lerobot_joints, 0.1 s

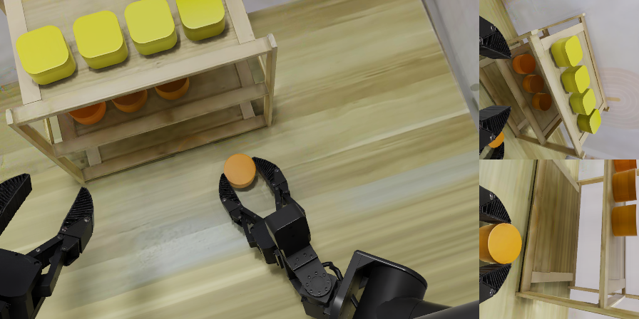R joints 7 -14 53 -66 -18 -24 -36, 336 -46 29, 90 12 -42, 13 -99 0, 50. L joints 37 40 17 -154 37 52 -8, 340 182 316, 67 -47 -58, -57 -82 0, 60. Camera 160 28 979, 20 -8 -98, -37 -93 0
{"right_j1.pos": 6.5, "right_j2.pos": -14.0, "right_j3.pos": 52.5, "right_j4.pos": -66.3, "right_j5.pos": -18.4, "right_j6.pos": -23.6, "right_j7.pos": -36.3, "right_grip.pos": 48, "left_j1.pos": 37.1, "left_j2.pos": 39.9, "left_j3.pos": 16.7, "left_j4.pos": -153.8, "left_j5.pos": 37.3, "left_j6.pos": 52.0, "left_j7.pos": -7.8, "left_grip.pos": 57}

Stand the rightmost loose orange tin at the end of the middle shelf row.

{"right_j1.pos": 7.2, "right_j2.pos": -15.3, "right_j3.pos": 52.8, "right_j4.pos": -69.4, "right_j5.pos": -18.4, "right_j6.pos": -22.1, "right_j7.pos": -37.1, "right_grip.pos": 8, "left_j1.pos": 37.1, "left_j2.pos": 39.9, "left_j3.pos": 16.7, "left_j4.pos": -153.8, "left_j5.pos": 37.3, "left_j6.pos": 52.0, "left_j7.pos": -7.8, "left_grip.pos": 56}
